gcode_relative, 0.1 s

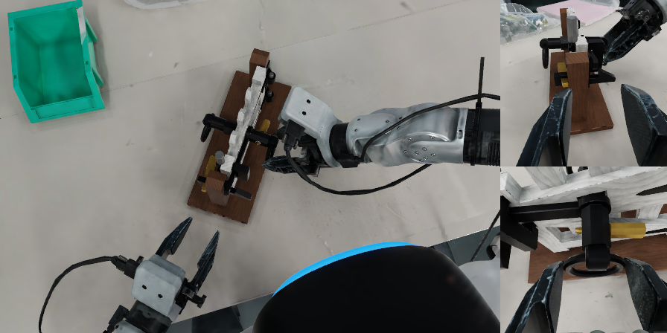R 270 -44 80, 34 69 -64, 76 -60 -24, 46. L 179 86 129, 70 -70 -17, -71 -71 1, 33. Camera 91 48 675, 27 -8 -96, -30 -95 0

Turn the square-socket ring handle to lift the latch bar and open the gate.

T1 G91 G1 X0.8 Y-0.9 Z0.0 A-1.5 B-2.0 C-0.2 S0.0
T2 G91 G1 X0.0 Y0.0 Z0.0 A0.0 B0.0 C0.0 S34.4
